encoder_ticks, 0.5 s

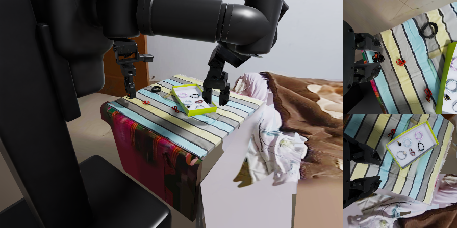R joints -85 -65 101 -108 -114 45 -34, 440 -257 117, 32 12 -94, 34 -94 0, 34. L joints -53 48 -74 -104 135 59 73, 316 163 64, 0 0 -100, -42 -91 0, 33. Camera -368 -674 622, 65 54 -54, 64 -77 0
1080,1306,3193,821,755,2560,1658,34,1440,2593,1212,864,3582,2722,2878,33

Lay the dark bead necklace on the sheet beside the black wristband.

1080,1306,3193,821,755,2560,1658,35,1376,2512,1216,1041,3566,2788,2823,0
